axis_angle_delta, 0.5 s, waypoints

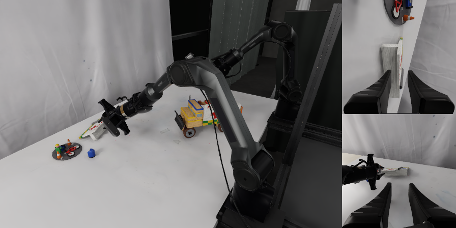R 439 11 206, 75 62 -22, 57 -78 -26, 26. L 584 271 70, 81 18 -56, 52 22 83, 26. Camera -47 715 497, 50 -73 -47, -83 -56 0

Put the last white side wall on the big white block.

right position: 0.0 0.0 0.0; rotation: 0.92 0.33 -0.22 0.1; gripper: 2.6
left position: 2.9 1.0 -2.3; rotation: 0.35 0.59 -0.73 0.4; gripper: 2.6
